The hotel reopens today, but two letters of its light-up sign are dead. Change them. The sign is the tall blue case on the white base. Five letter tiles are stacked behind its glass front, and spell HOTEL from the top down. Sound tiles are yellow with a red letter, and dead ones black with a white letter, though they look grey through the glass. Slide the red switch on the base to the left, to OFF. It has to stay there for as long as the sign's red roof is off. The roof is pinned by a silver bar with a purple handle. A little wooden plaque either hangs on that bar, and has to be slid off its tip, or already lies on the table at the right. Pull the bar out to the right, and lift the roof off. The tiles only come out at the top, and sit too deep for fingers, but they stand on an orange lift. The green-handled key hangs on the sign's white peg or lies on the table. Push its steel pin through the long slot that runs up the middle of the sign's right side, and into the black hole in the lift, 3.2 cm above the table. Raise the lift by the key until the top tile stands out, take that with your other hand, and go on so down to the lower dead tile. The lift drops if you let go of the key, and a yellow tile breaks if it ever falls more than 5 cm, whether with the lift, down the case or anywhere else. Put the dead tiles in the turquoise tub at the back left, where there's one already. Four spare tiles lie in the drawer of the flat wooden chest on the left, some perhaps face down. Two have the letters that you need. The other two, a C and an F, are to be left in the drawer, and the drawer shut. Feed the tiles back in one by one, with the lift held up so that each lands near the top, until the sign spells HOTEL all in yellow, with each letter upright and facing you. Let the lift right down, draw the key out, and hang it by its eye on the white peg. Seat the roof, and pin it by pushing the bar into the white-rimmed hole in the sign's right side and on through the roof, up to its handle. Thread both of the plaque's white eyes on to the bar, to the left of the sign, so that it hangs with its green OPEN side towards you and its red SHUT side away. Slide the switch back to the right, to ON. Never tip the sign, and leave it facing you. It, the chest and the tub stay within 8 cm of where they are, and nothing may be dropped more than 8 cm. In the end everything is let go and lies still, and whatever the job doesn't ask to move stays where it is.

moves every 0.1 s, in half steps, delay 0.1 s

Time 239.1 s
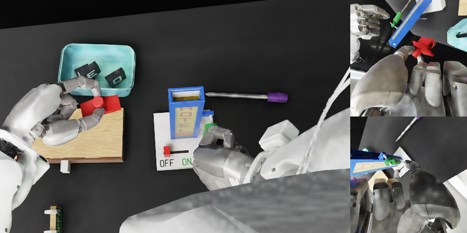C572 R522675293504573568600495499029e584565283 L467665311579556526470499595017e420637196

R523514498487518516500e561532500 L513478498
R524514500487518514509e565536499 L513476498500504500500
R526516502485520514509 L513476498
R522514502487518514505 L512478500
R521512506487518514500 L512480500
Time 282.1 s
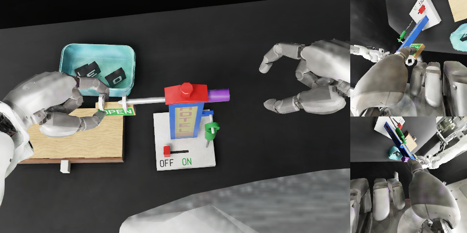C572 R539647311439579496507500400047e640592248 L470664308568573502498500600009e419635204

L520502501
L512502500
L512500502
L514500502
L514500500
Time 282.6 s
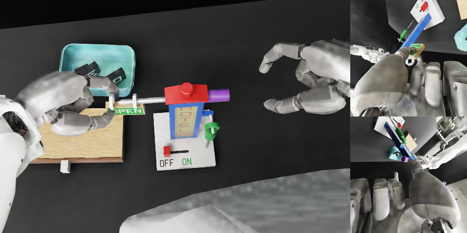C572 R539647311439579496507500400047e640592248 L474664308568573502498500600009e421636205

L512500500
L512500500
L510502502
L508502501
L508500501
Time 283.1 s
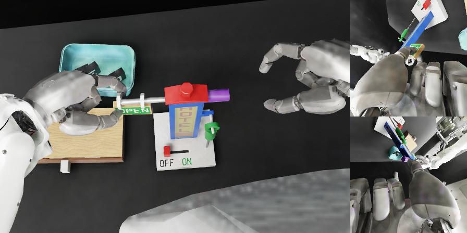C572 R539647311439579496507500400047e640592248 L477664309568573502498500600009e421637206

L506500499
L504500499
L506502501e495494503
L506502501
L504500501
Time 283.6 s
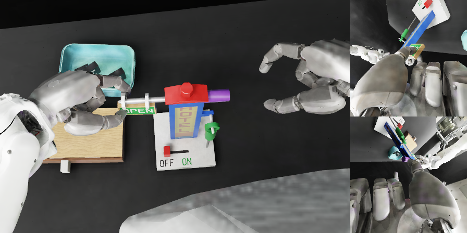C572 R539647311439579496507500400047e640592248 L478664309568573502498500600009e422637206

L506500501
L508500501
L508502501
L506502501
L506500501
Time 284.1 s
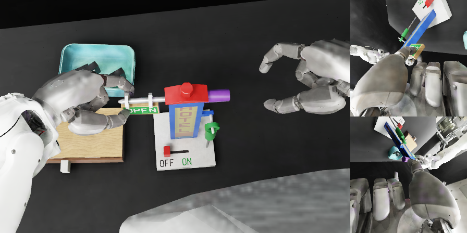C572 R539647311439579496507500400047e640592248 L480664309568573501498500600009e422637207

L506502501
L504502501
hold
hold
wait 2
L500500500500500502530
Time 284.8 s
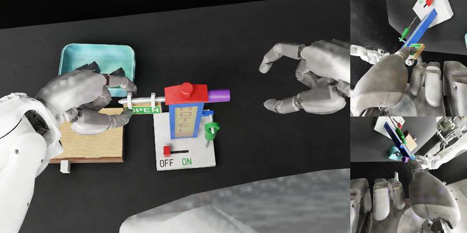C572 R539647311439579496507500400047e640592248 L481664309568573502498500600009e422638207

L500500500500500502530
L500500498500500500515
hold
hold
hold
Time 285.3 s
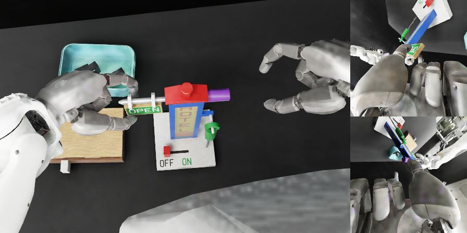C572 R539647311439579496507500400047e640592248 L481665309568573502498500600033e421636206

hold
L476478498
L450458496
L440454494
L442454494
L442452494
L440452494
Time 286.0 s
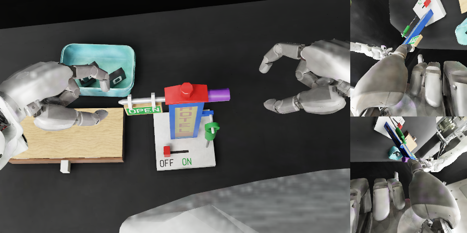C572 R539647311439579496507500400047e640592248 L466652308568573502498500600033e416631204

L466474496
L490496500
L500502500
hold
hold
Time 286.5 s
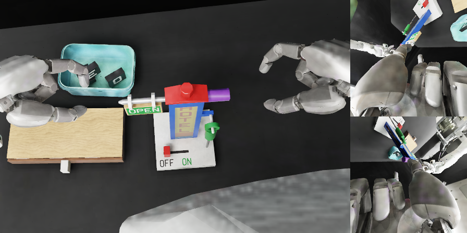C572 R539647311439579496507500400047e640592248 L462649307568573502498500600033e413627203

L499524492501504504500e492492497
L495574473507514517500e478472486
L484612449510522526500e469456480
L480592448506522521500e474462483
L488540474502510511500e489482492
L497506495
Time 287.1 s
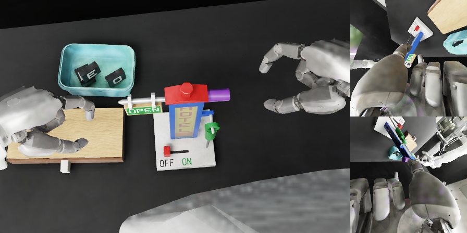C572 R539647311439579496507500400047e640592248 L460668298556583497513495599033e409622201

hold
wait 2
L504506501502500502500e500500502
L514524498501504506500e501500508
L529546495502508511500e503502517
L540564491504510515500e505504521
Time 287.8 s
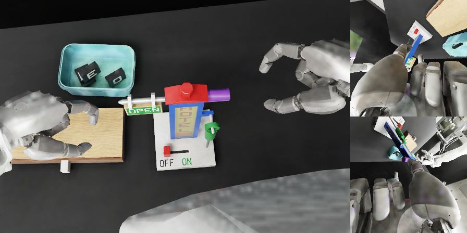C572 R539647311439579496507500400047e640592248 L463674297552585496516495599033e409621202

L547574484505512519500e505502527
L552578479507516519500e505500531
L551576474509518520500e504500533
L545572471509520520500e505498531
L538564468509520518500e505498529
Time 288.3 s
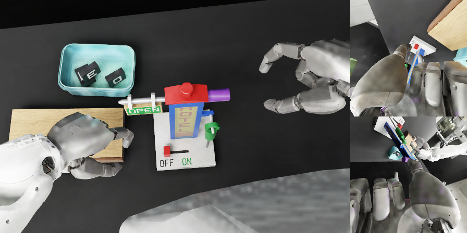C572 R539647311439579496507500400047e640592248 L476695291535594495532493595034e410621209

L530552469508516514500e504496525
L520538475507514509500e503496519
L513520486505508505500e502498513
L505506497e501498504
hold
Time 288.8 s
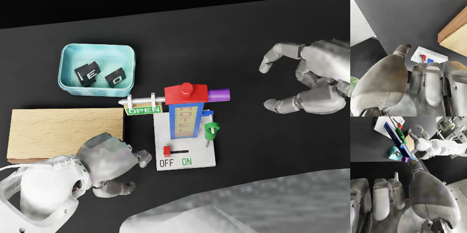C572 R539647311439579496507500400047e640592248 L481703285527596497541491591034e410621214

hold
hold
hold
L500500500500500500540
L500500500500500500540
L500500500500500500540
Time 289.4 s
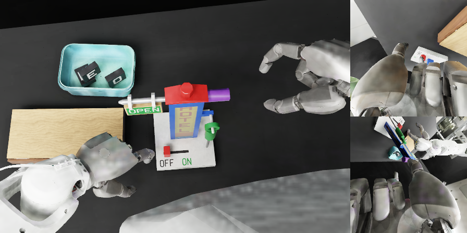C572 R539647311439579496507500400047e640592248 L481703285527596497541491591070e410621214

L500500500500500500523
L500500500500500500512
hold
hold
hold
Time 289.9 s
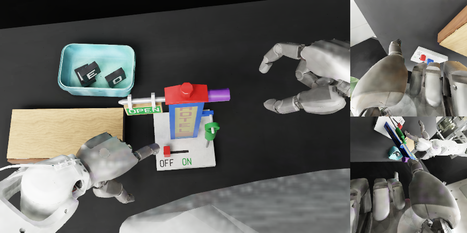C572 R539647311439579496507500400047e640592248 L481703285527596497541491591093e411621214

hold
L500512498
L502524498
L502530498
L502528498
L502522498
L512514500
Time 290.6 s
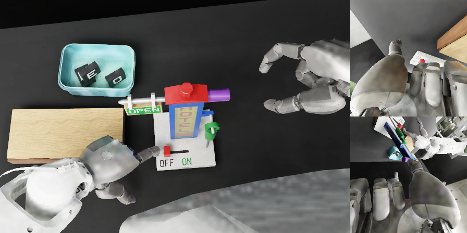C572 R539647311439579496507500400047e640592248 L481709285527596497541491591093e413624215

L520508501
L524504500
L526502500
L528502501
L528502501
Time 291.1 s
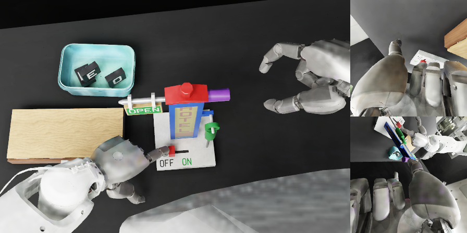C572 R539647311439579496507500400047e640592248 L487710286527596498541491591093e415626217

L526500500e507500517
L524500502e507498517
L517498505
L512500500
L510500500
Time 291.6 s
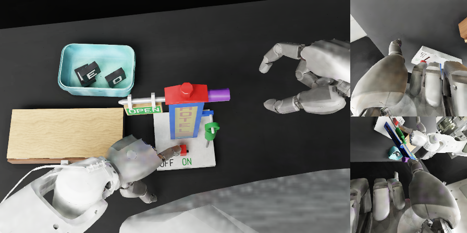C572 R539647311439579496507500400047e640592248 L492711286527596497541491591093e416626219

L498466500
L484432497
L482456501
L492490501
hold
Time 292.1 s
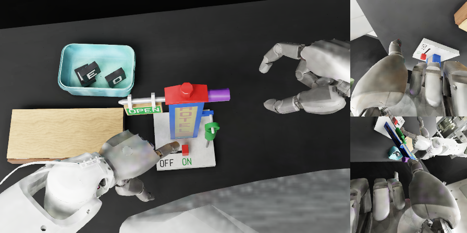C572 R539647311439579496507500400047e640592248 L491702286527596497541491591093e412621216

hold
L478472474497500495500
L458442448495502491500
L447432440495500491500
L447430440495500491500
L467462466
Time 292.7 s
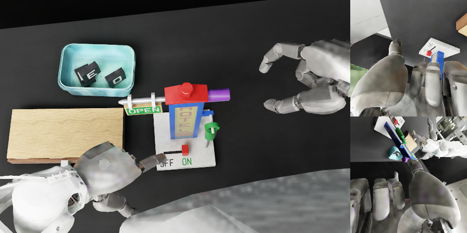C572 R539647311439579496507500400047e640592248 L482688274535594494542491590093e405613208

L487492492
hold
hold
hold
hold
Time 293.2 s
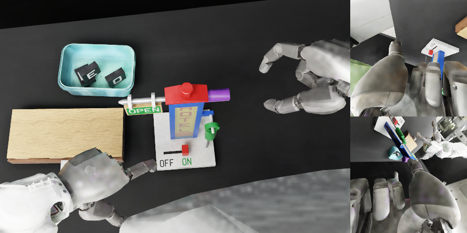C572 R539647311439579496507500400047e640592248 L481687273535594494541491591093e403609205

hold
hold
hold
hold
hold
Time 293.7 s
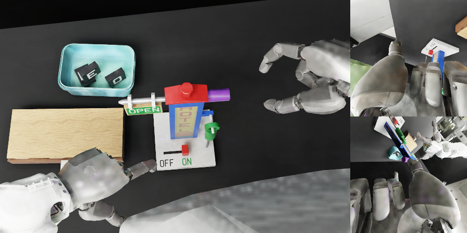C572 R539647311439579496507500400047e640592248 L481687273535594494541491591093e403609205

hold
hold
hold
hold
hold
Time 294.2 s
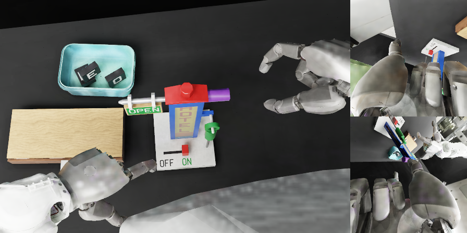C572 R539647311439579496507500400047e640592248 L481687273535594494541491591093e403609205

done
